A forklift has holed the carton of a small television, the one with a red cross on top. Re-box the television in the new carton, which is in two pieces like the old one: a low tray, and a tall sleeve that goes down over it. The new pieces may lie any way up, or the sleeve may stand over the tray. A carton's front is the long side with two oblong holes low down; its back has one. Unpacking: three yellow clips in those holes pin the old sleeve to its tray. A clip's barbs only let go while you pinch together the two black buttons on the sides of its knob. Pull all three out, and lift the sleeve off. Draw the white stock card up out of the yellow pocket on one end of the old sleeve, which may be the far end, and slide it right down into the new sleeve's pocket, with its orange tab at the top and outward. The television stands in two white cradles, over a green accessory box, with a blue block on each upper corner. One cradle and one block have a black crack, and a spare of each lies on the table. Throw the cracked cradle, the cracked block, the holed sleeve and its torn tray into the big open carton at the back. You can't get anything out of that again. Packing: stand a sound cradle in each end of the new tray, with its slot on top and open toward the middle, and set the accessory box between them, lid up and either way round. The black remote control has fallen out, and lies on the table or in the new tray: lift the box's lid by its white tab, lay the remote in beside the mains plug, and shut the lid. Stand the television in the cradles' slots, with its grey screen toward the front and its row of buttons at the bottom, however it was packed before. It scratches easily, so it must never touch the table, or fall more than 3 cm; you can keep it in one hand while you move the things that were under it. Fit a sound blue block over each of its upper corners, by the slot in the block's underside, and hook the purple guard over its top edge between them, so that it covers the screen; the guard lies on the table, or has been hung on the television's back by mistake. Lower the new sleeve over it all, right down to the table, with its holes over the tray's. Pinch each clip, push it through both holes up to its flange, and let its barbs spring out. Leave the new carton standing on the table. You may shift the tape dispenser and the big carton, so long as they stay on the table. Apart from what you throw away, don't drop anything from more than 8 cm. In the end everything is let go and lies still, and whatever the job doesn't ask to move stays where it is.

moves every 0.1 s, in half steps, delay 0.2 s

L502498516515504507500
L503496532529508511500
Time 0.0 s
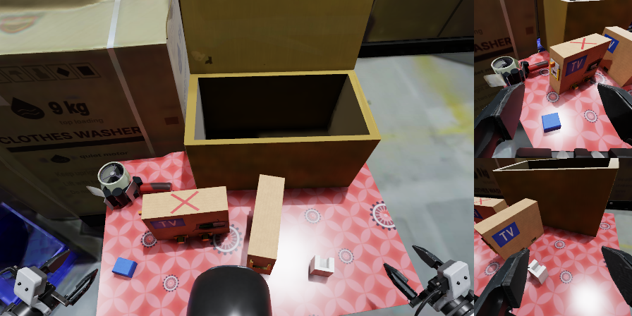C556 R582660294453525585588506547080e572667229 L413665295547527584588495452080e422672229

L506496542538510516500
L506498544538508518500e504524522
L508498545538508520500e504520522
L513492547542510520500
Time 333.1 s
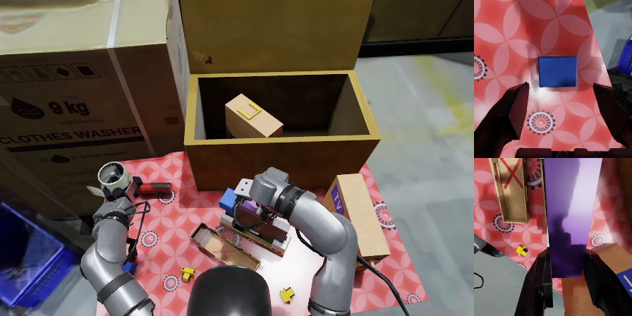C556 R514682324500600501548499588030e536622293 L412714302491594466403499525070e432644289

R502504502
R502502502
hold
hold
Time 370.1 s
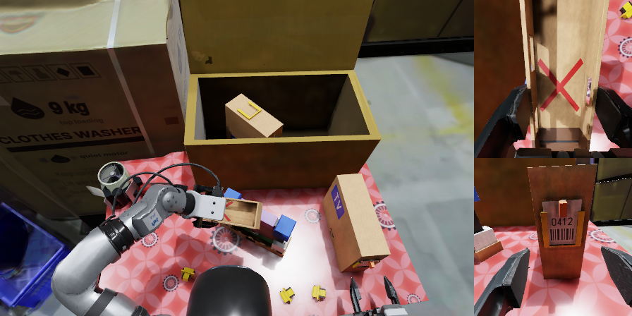C556 R579699291493497600600501507079e568669224 L488671325562576522487537408062e429629278

L510396559517470464490
L510398559517472464490
L508400560514472462490
L506404562514472462490
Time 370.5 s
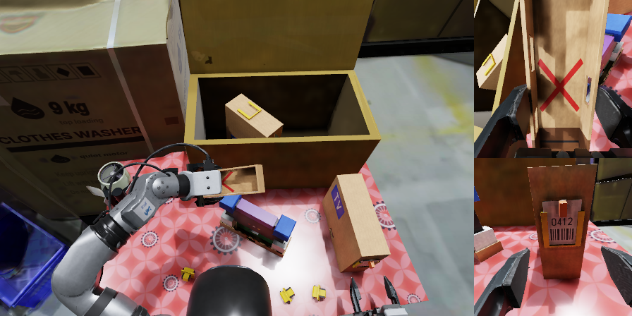C556 R579699291493497600600501507079e568669224 L490652337570557543515547413062e430628279

L504404562514472462490
L502412564516472462490e518506524
L500418566516472460490e521510528
L501424568516472460490
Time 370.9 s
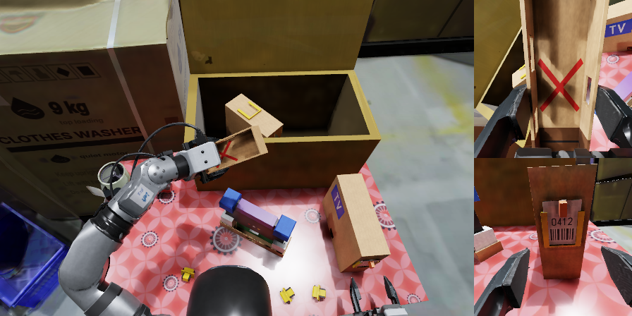C556 R579699291493497600600501507079e568669224 L492638347571541557535549420062e432627281

L501424568516472460490
L497432569514474460490
L494436567514474460490
L492444565516472458490
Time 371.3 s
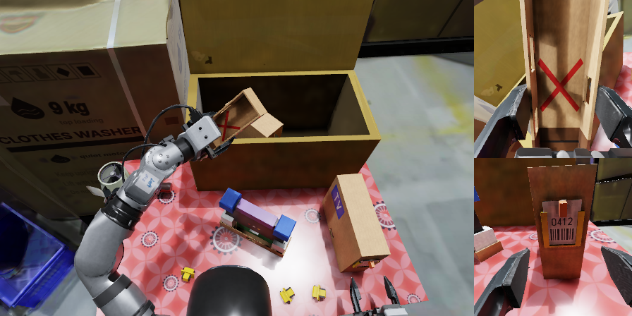C556 R579699291493497600600501507079e568669224 L493626362566519572560544433062e438629287

L492454563514472460490
L492466541511482473490
L489470535510484475490
L489476535510484475490
